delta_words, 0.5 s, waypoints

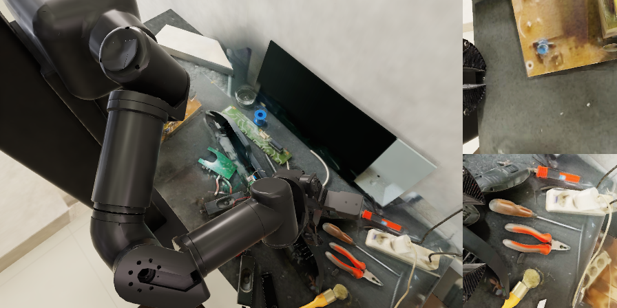R 247 775 174, 46 87 -19, -39 0 -92, 69. L -362 944 465, -15 98 -12, 60 0 -80, 15. Camera 957, 0 89 46, 100 0 0

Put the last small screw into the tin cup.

R left 1 tipaway 0 open 1 L right 2 down 2 away 2 tipaway 0 close 13
